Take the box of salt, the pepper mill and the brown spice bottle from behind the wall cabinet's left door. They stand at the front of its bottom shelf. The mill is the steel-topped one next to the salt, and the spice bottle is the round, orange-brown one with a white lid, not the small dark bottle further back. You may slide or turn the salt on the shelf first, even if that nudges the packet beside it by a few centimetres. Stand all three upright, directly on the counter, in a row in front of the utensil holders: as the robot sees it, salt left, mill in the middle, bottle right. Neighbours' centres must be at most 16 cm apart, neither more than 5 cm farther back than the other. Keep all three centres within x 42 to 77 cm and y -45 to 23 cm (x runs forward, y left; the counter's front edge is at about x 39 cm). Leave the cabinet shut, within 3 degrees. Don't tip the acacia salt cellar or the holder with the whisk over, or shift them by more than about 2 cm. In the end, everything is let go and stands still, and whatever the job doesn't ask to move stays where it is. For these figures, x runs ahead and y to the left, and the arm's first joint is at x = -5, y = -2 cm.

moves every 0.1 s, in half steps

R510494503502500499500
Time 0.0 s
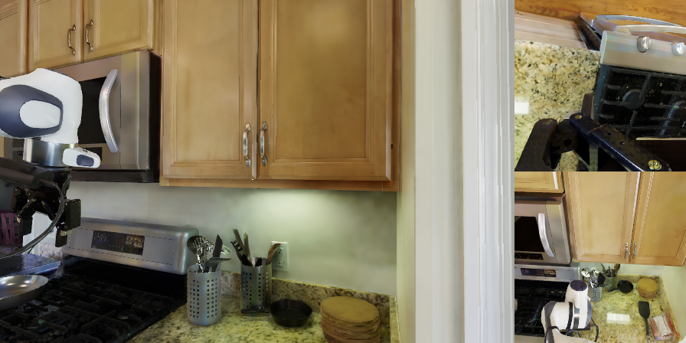C499 R388537399481597515404478518087e391451272

R519488506505502497500
R536476513510504495500
R552466516512504493500
R589442525521508487500
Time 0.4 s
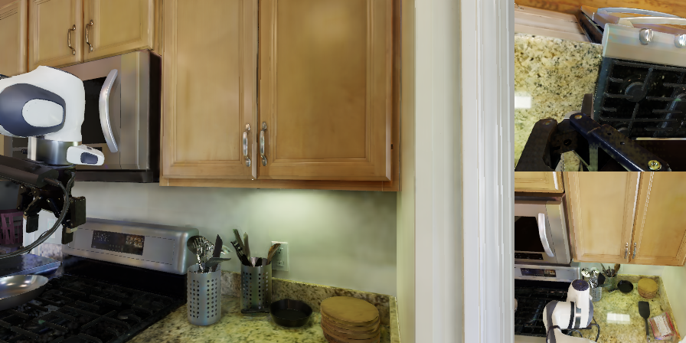C499 R392535402482596519404478519087e391451271

R618422531529510481500
R643402539534510477500
R653394540537512475500
R657392541539512474500
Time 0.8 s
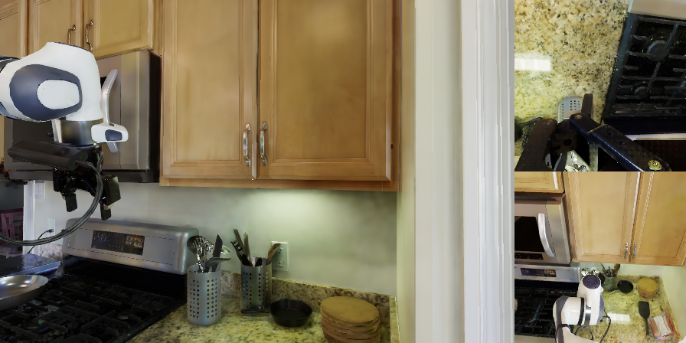C499 R411523408493593537404483523087e390452268

R656392543539512474500
R656394543537512474500
R656394543537512474500
R658394543537512474500
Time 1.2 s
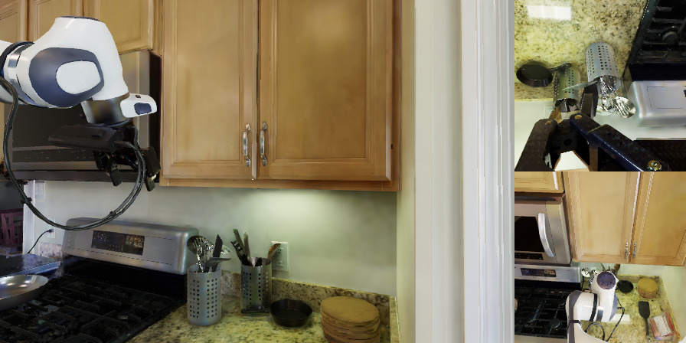C499 R434507415506583556404489527087e390453267

R660396546537514474500
R660398550535514473500
R660398552533514472500
R659400556533512472500
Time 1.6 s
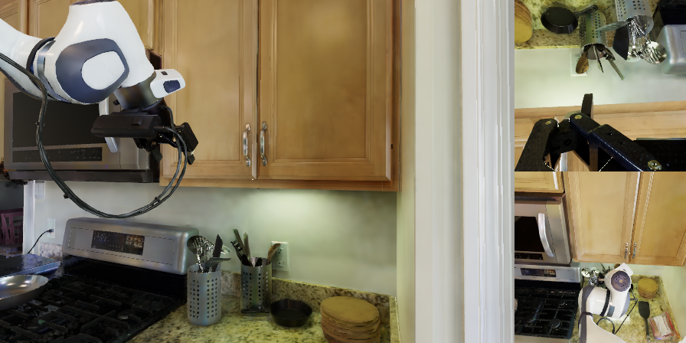C499 R456492421521568570406494534087e392452271

R659400556533512472500
R634418549527510479500
R604434544522508484500
R566452537514504489500
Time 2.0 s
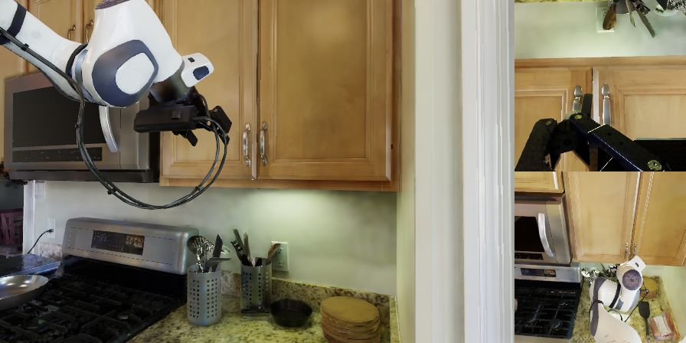C499 R475481426532555577408498539087e396450278

R543464530509500492500
R530470524508500494500
R528472519508500494500
R521478515506500495500
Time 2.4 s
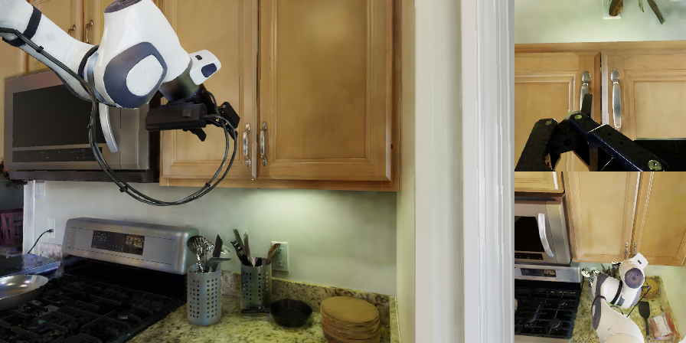C499 R480477428534551579409499541087e398449281

R515484513
R511488512
R510490509
R508490509
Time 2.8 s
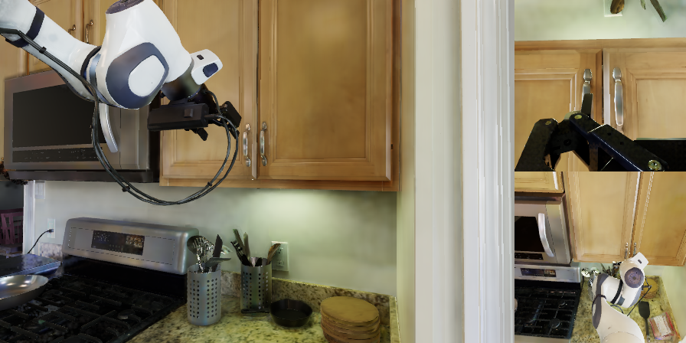C499 R480477429535551579409499541087e398449281

R508490509
R507490506
R505494506
R503498503
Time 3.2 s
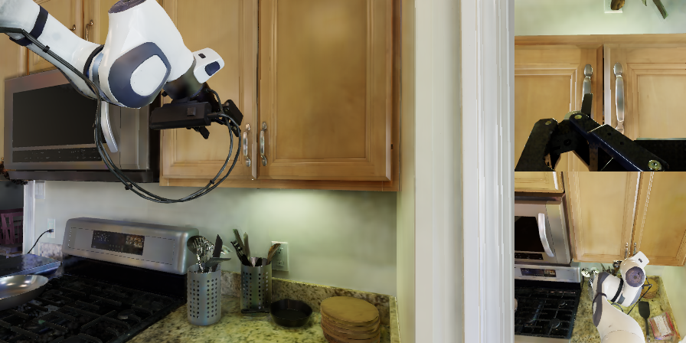C499 R481476430535550579408500540087e399449282

hold
hold
hold
hold
R509502517500500500460
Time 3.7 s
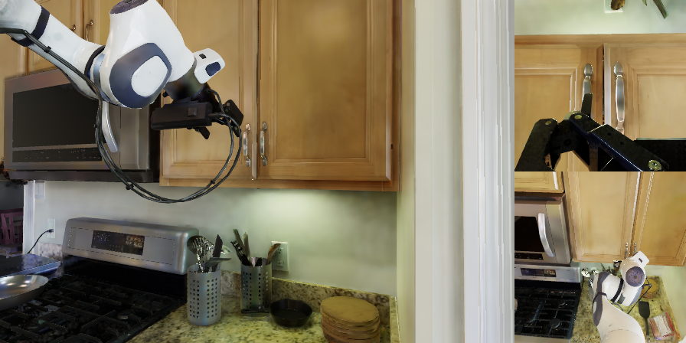C499 R481476430535550579408500540086e399449283

R519504535500500500460
R532508560500500500460
R545510578500500500466
R553510589500500500476
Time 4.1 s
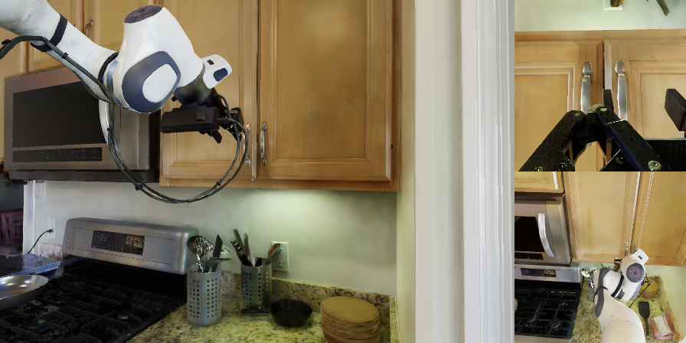C499 R485477437534550580408499540049e402449290

R555510596498500499486
R549506588
R543504578
R534502567
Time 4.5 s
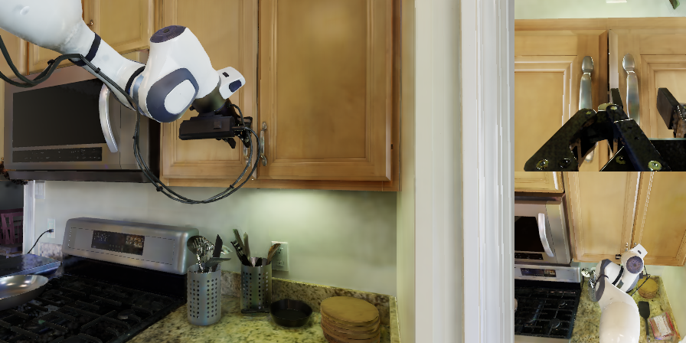C499 R491479449534550579408500540040e407450302

R529500557
R520498539500500500460
R512498522499500502460
R505498510499498502463
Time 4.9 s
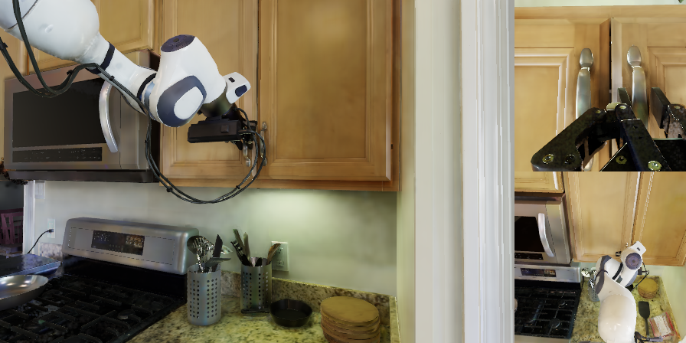C499 R494479455535549580408500540022e408451309

R503496503499498502473
R502498499498498501483
R505498497498500501485
R505498497498500501485
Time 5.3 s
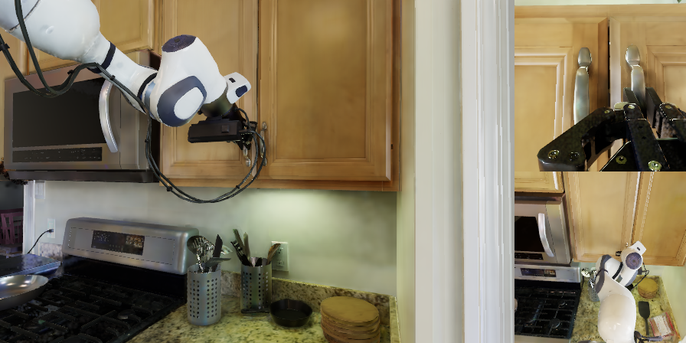C499 R494479455534549580408500540015e408451309

R505498497498500501485
R505498497
R505498497
R505498497
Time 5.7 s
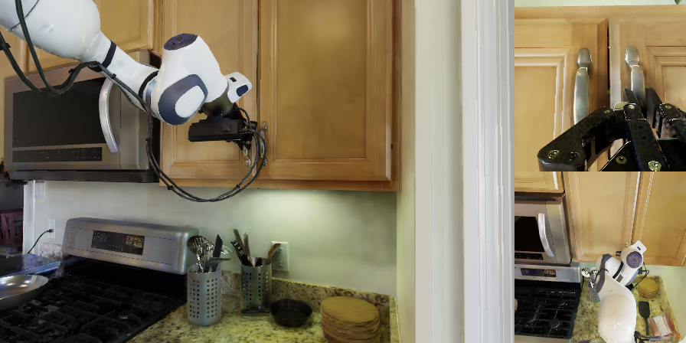C499 R494479455534550580408500539015e408451309

R505498497
R505498497
R505498497
R505498497
R505498497
R505498497
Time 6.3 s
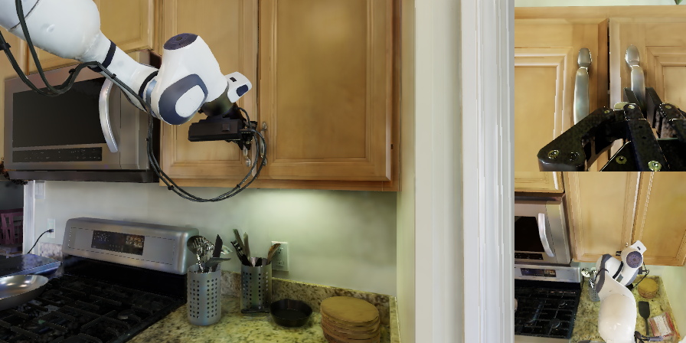C499 R494479455534551579408500539015e408451309

R505498497
R505498497
R505498497
R490498476502506501490
R476498453502512501490
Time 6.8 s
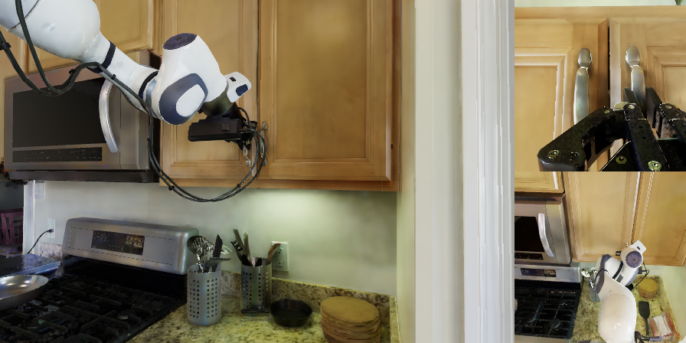C499 R494479455535551579408500540015e408451308

R449498418502520501490
R425498388504524499490
R399498369506526500490
R383498360506526500490
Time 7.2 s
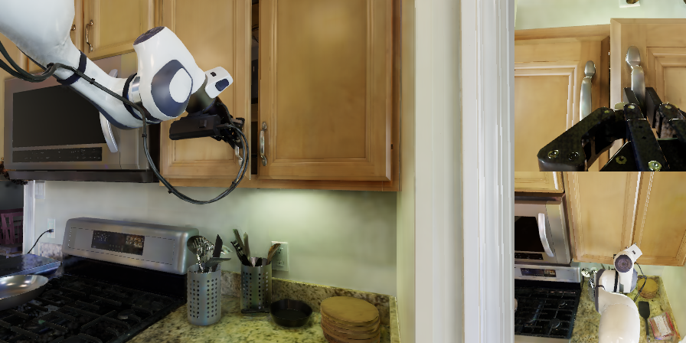C499 R489479446544552573414501551015e405449300

R368496364504526499490
R358496369504526499490
R346496381502526499490
R339496391502526499490
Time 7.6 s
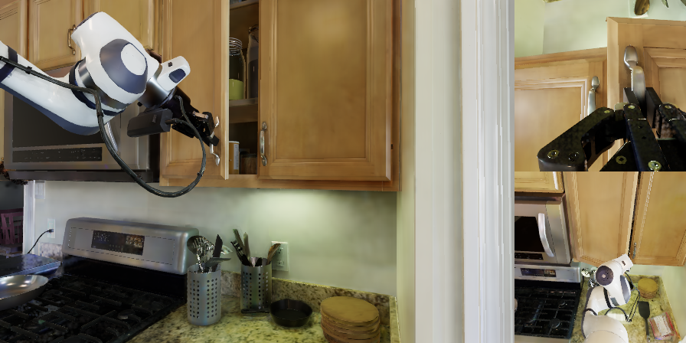C499 R474479431554552567422500563015e389449285

R333496404503526497490
R329496417503526497490
R326496433504524495490
R326496446504524495490
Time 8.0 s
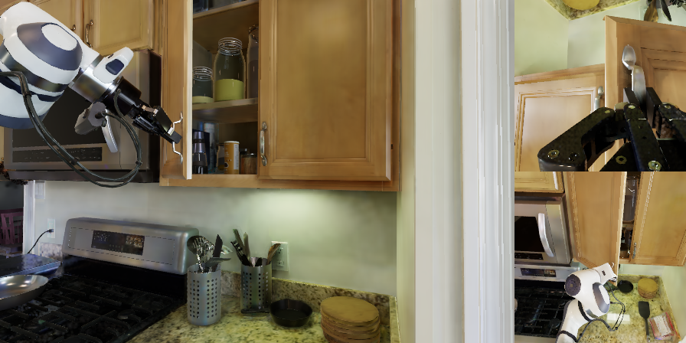C499 R451479417565553555435500576014e369457273

R326496460506522495490
R328496473506522495490
R330496489505522497490
R335496500504522499490
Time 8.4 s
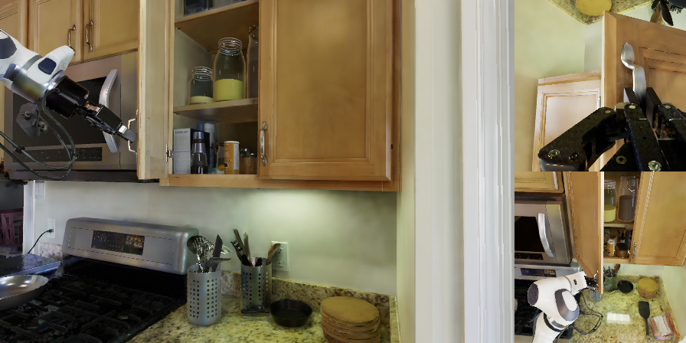C499 R428479412574550545447501585013e358464268

R340498512504524501490
R344498524501524502490
R349498536501524502490
R353498546501524504490
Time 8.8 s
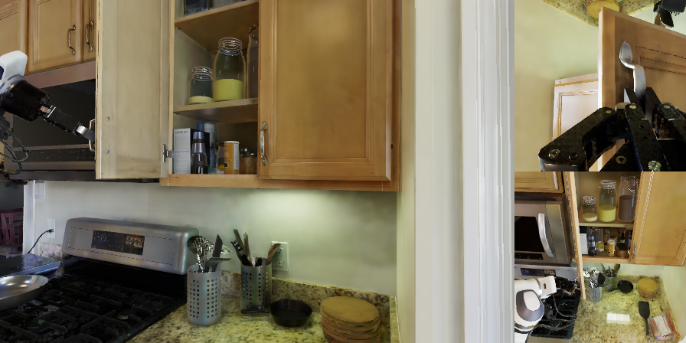C499 R408479414580548536458501591013e351468272

R356498557501524504490
R357498566498524506490
R360500577498524508490
R363500586498524508490
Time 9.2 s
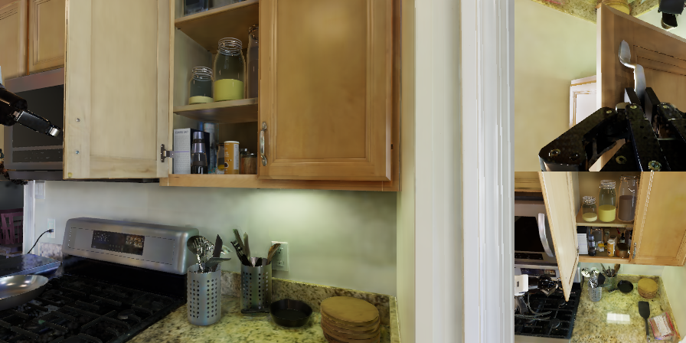C499 R386479422586547523475500597012e344471290

R383500584500520508490
R404500578498514508490
R437500556498506508490
R461500538
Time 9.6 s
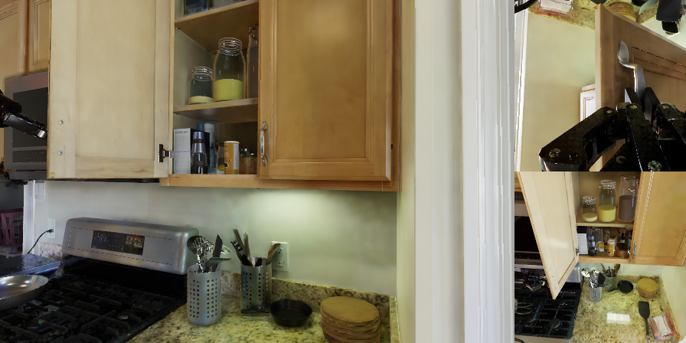C499 R374479430586550514485499599011e342474308

R477500529
R483500522
R485500521499494498490
R486500519499494498490
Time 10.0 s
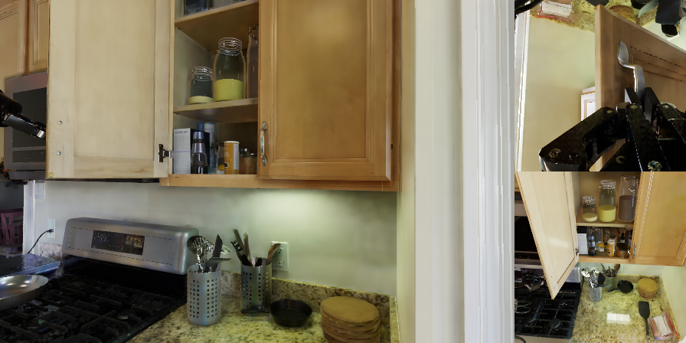C499 R373479430585551513485499599011e342475310

R486500519499494498490
R486500519499494498490
R488500517497494497490
R491500516497494497490
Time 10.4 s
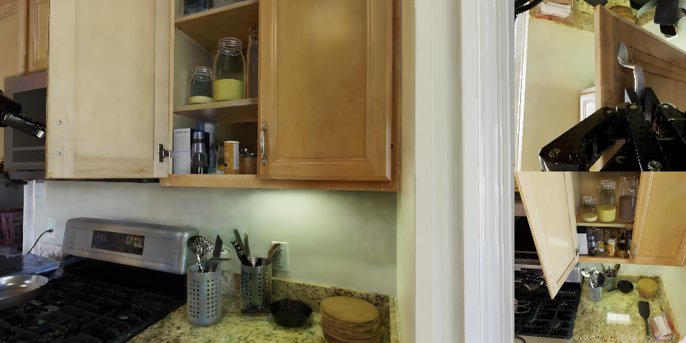C499 R373479431585551514485498599011e342475310

R491500516497494497490
R492500514497494497490
R492500514497494497490
R492500514497494497520
R492500514497494497520
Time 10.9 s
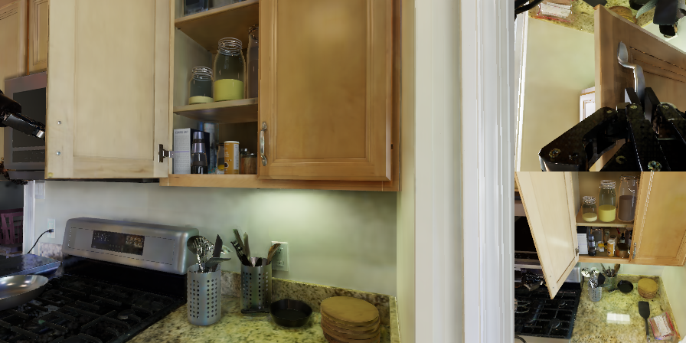C499 R372478432585551514484498599016e342476311

R494500513497494497520
R495510503496498499511
R471518491
R448518486
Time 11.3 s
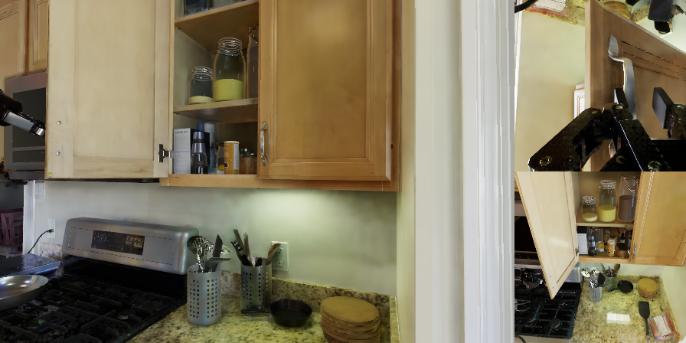C499 R371477434586549516482499598032e341477311

R434512463499492504500
R430510439497484503500
R452508408496472507500
R477510389495460511500
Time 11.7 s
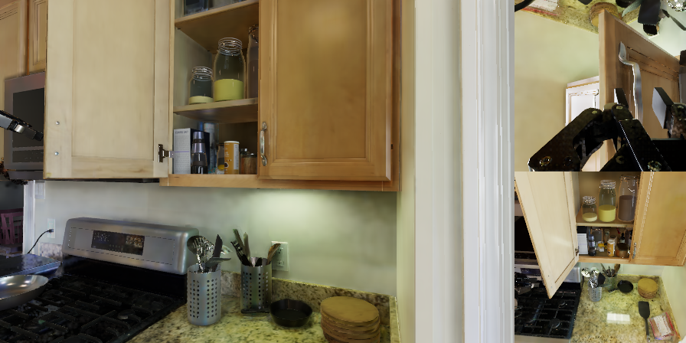C499 R361474428584548525473498596032e340477302

R521518383492454512500
R554538389487450515500
R590558408483448514500
R612572425481446513500
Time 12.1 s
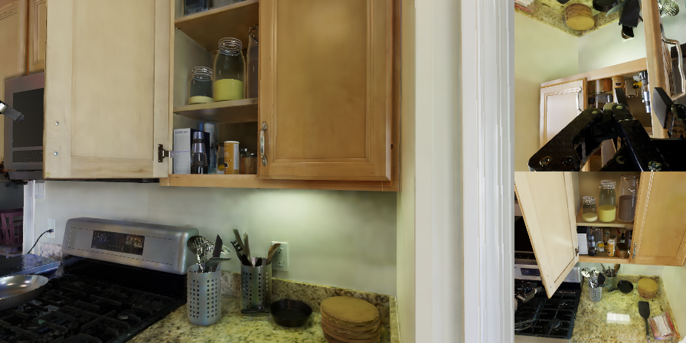C499 R367467411573552545450496587032e348471272

R630578441480446511500
R641578448481446509500
R655574463482448505500
R664572474480450504500
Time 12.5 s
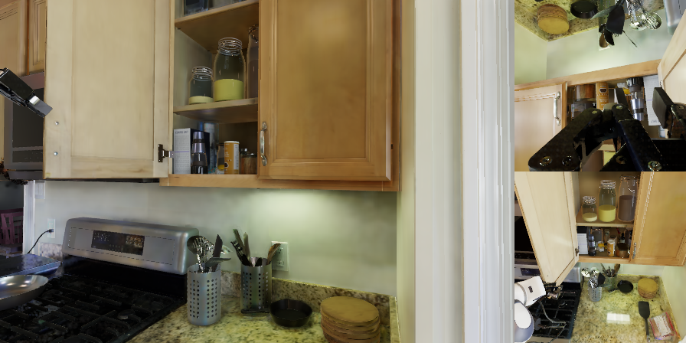C499 R389465405556557560429496570032e364467253

R668576498480452504500
R663580520477454506500
R649586553477458506540
R635592580477462506540
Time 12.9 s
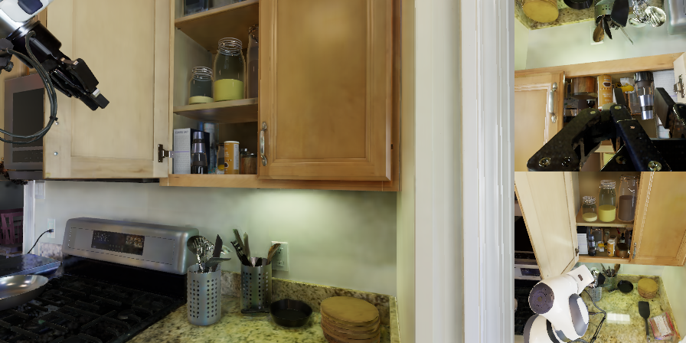C499 R420462404544559568417498556039e376464249

R615596616479468506537
R603600644479472506527
R591596663479476506518
R584592678479478506508
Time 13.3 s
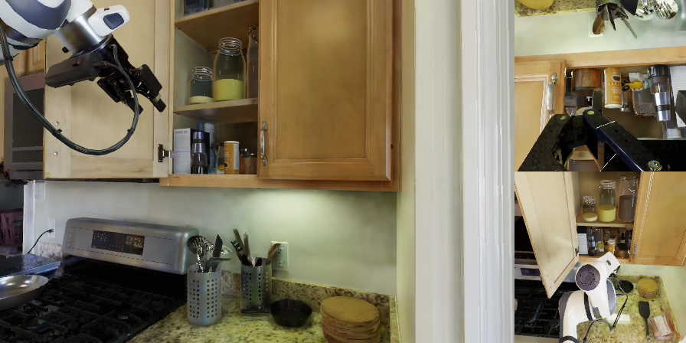C499 R443464416538559571412499548071e387456261

R580592685481480507500
R579592689481480507500
R577592690481480507500
R574592691481480507500
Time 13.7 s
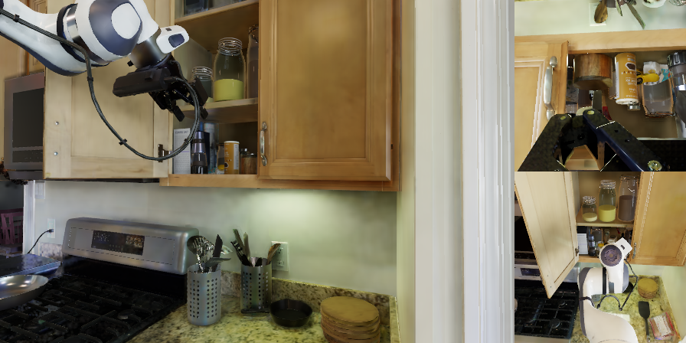C499 R464464435534561572410499543071e397449281

R552592674482482505500
R530594657482484505500
R497596629482486505500
R475596603482488505500
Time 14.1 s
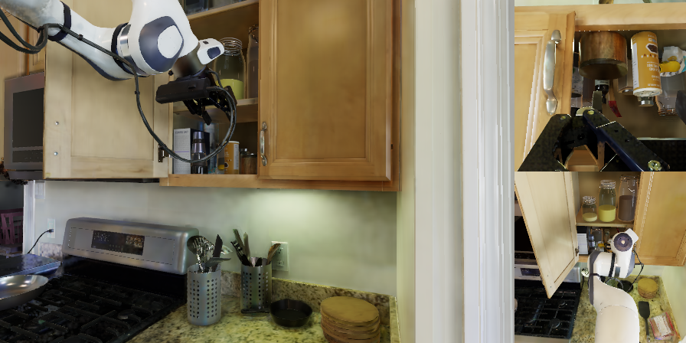C499 R478463449532560573409500541071e404449299

R456596579481488507500
R446598563483488509500
R440602553481490509500
R437606550481490509500
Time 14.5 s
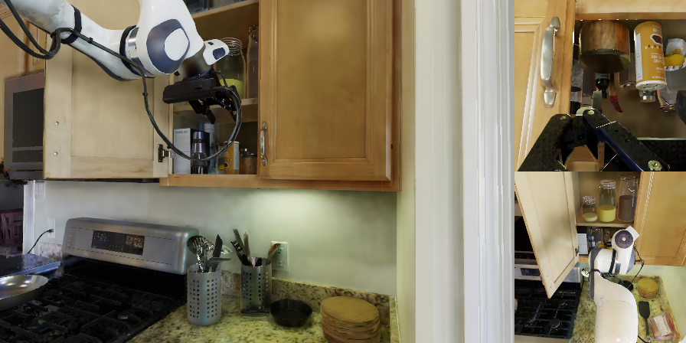C499 R480462452532559574408500540071e406450303

R436610547480490511500
R436612547480490511500
R447596543485492508500
R467566528490496505500
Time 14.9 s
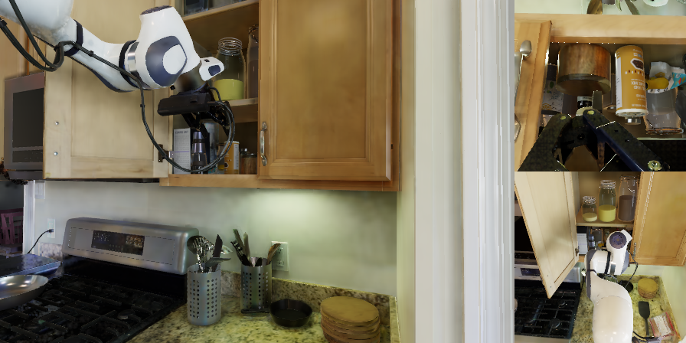C499 R473473458527566570407501536071e406450306

R485532508
R497504495
R502492488
R499490489
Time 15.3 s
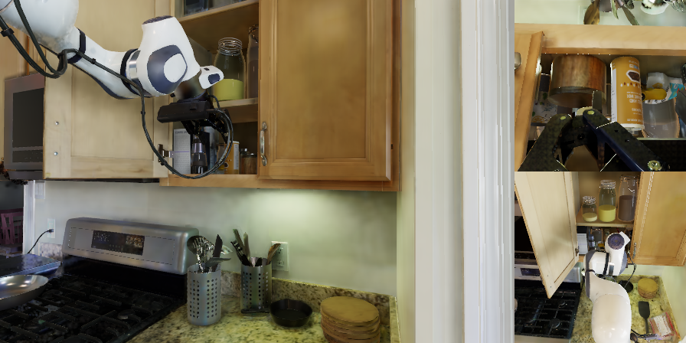C499 R472476459527567569407500536071e406451308

R497492491
R494496492
R495502494
R495504496
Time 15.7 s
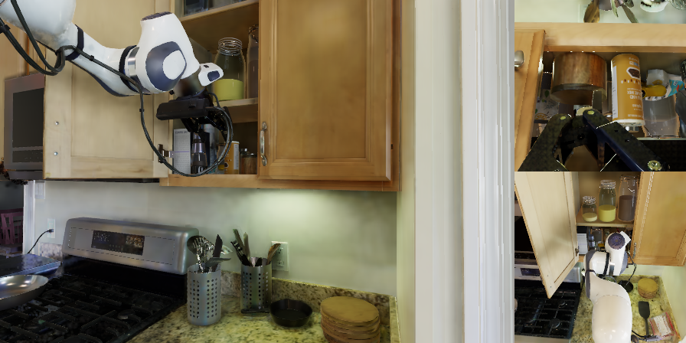C499 R472475458527567569407500536071e406450307

R496504499
R498504501
hold
hold
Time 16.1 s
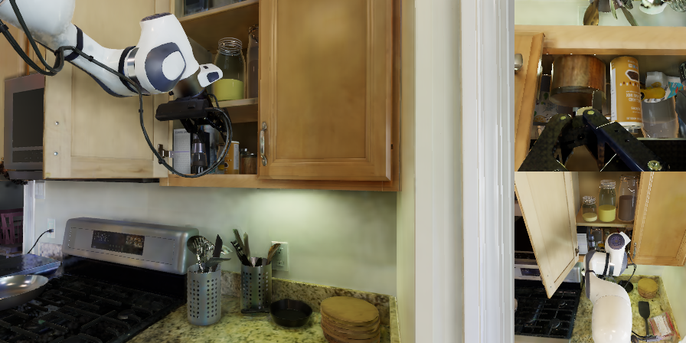C499 R471476458526567569407499536071e406450307

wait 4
R511502524
R519508548
R532514581
R542518611
R545516614
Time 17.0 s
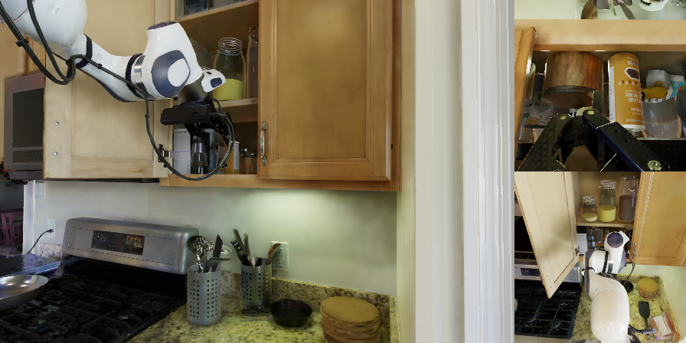C499 R473478465526567569407499536071e407452314

R546514606
R543508592
R540504583
R535500577
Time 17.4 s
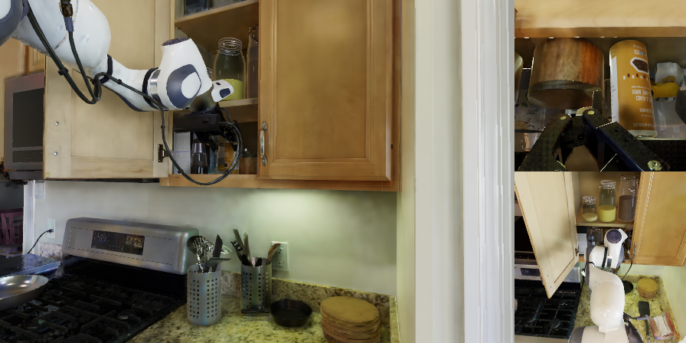C499 R478480476527567569407499537071e411457326

R532502574
R526500558
R520498544
R514496529501496496460
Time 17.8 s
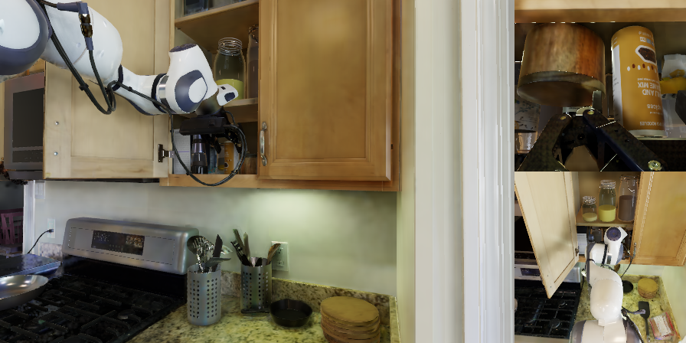C499 R480481482527567569407499538070e413461332

R510496522501494498460
R507496517501494498460
R507498517499494498460
R508500515499496498460
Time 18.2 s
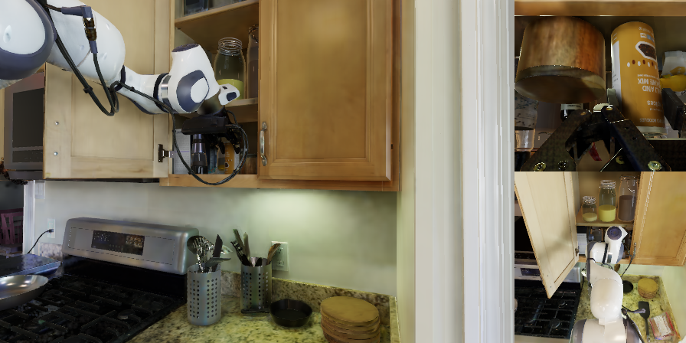C499 R481480483526567569407499536046e414462333

R505500512501498498460
R502500509501500498460
R499500504500500500460
hold
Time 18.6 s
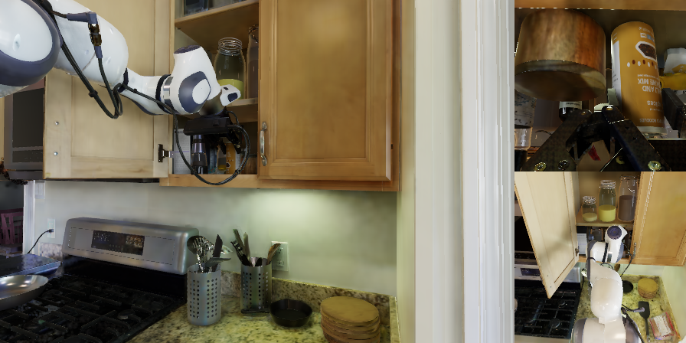C499 R481480485526567569407500536046e414463335

hold
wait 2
R498490493
R497480491
R496470486
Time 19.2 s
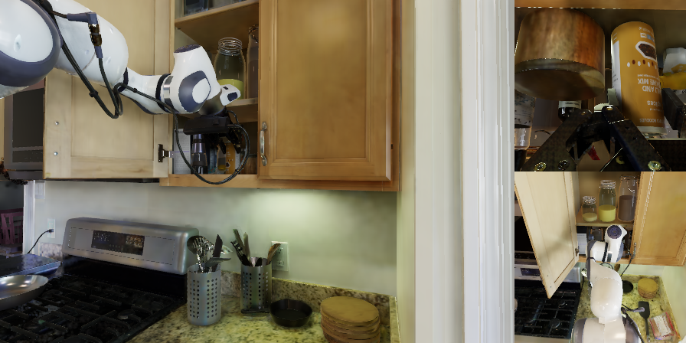C499 R481480484526567569406500535046e414463335

R496462484
R496468484
R498478487
R500486487
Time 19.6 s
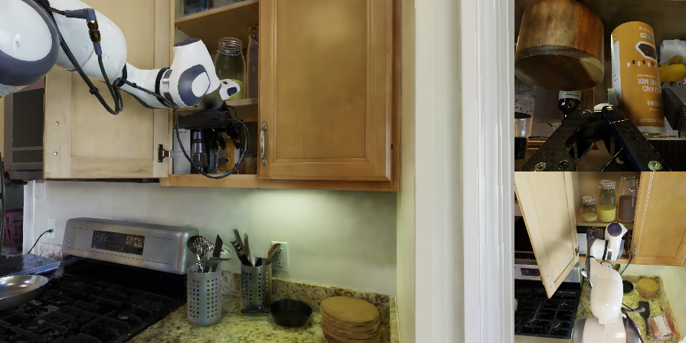C499 R481477484526567569406500535046e414463335

R499492489
R499492489
R499492489
R499492489
R501496490
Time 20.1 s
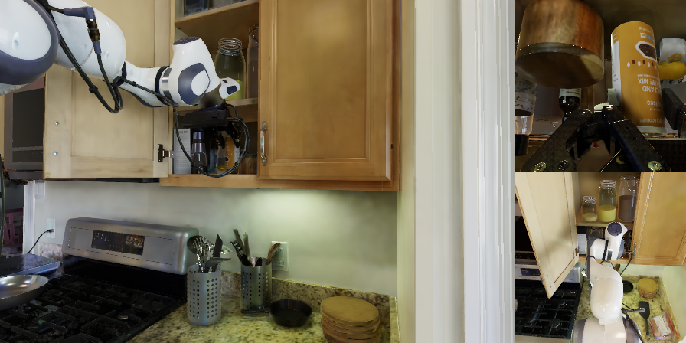C499 R481475483526567570406500535046e414462334

R500500492
R502504494
R501506496
R501504496
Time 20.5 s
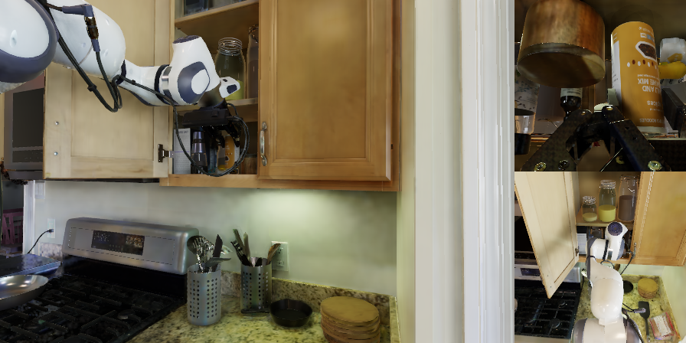C499 R481475483526567569406499535046e414462334

hold
hold
hold
hold
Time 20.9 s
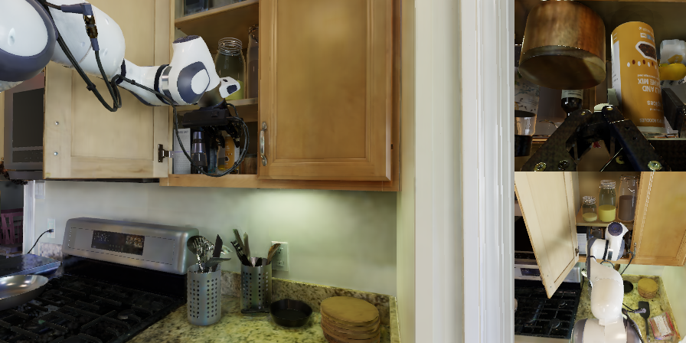C499 R481475482526567569407499536046e414462334

hold
hold
R491498481501502498490
R485496458501506498490
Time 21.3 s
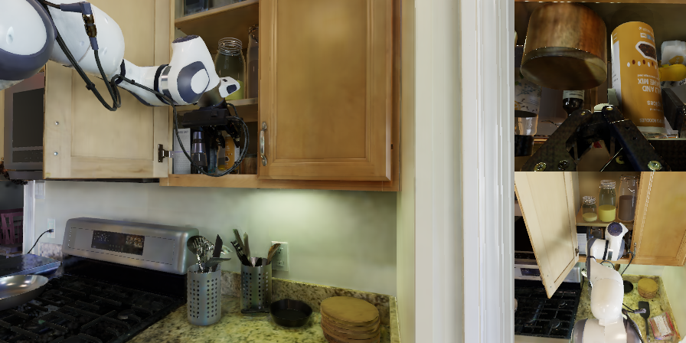C499 R481476481527568569407500536046e413461332

R471492416502512499490
R459490379502514501490
R449496351502516501490
R446506333501518502490
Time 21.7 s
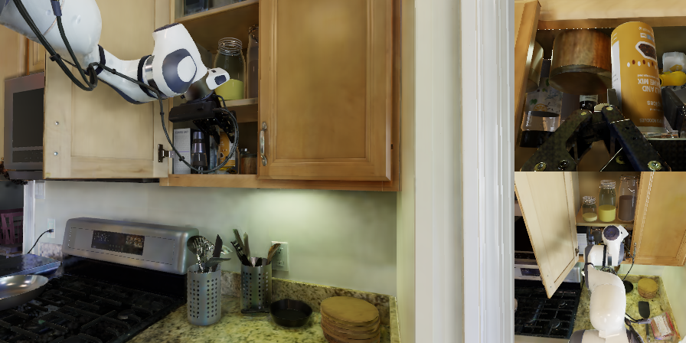C499 R477473467534567566410501544046e409454319

R465560352501516502490
R487610377501514502490
R513658414501510502490
R531684445501508502490
